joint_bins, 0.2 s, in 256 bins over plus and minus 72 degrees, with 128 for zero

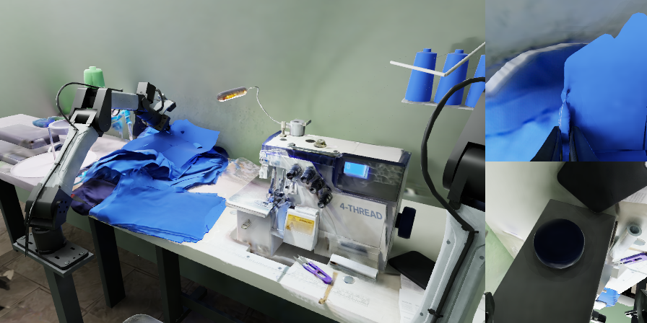R joints -22 103 94 -76 -40 63, 364 -429 190, 30 57 -76, -93 0 -36, 97. L joints 20 145 129 -22 9 21, 646 605 114, 79 12 -60, 0 -98 -20, 9. Camera -352 -362 531, 79 47 -39, 52 -86 0

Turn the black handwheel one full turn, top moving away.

128 128 128 128 128 128 255 128 128 128 128 128 128 0
